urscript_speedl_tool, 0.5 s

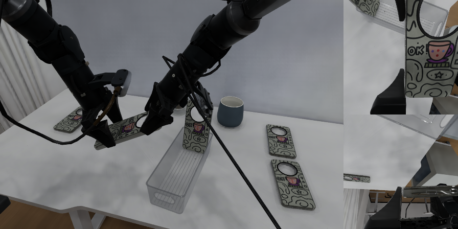R -50 299 455, -58 81 1, -2 -1 -100, 80. L -134 332 455, 38 93 -1, -1 -1 -100, 80. Camera 516, 0 54 84, 100 0 0

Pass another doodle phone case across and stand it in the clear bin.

speedl(in_tool([0.001, -0.001, 0.002, 0.00, 0.00, 0.00]), a=5) # right
rq_move(77) # right
speedl(in_tool([-0.001, 0.002, -0.004, 0.00, 0.00, 0.00]), a=5) # left
rq_move(0) # left
